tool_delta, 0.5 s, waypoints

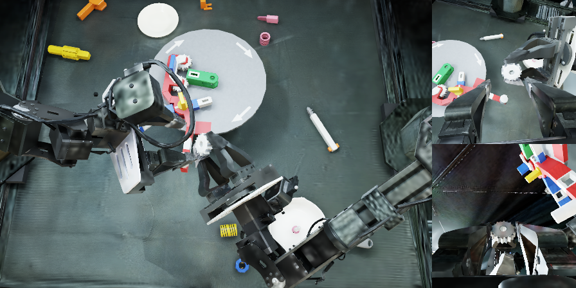R -19 541 187, -47 -6 88, -56 79 -25, 32. L -49 524 186, 76 62 18, 29 -8 -95, 49. Camera 776, 0 95 33, 100 0 0

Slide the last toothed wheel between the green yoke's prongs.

R500499501500500499468 L505506524499501500501
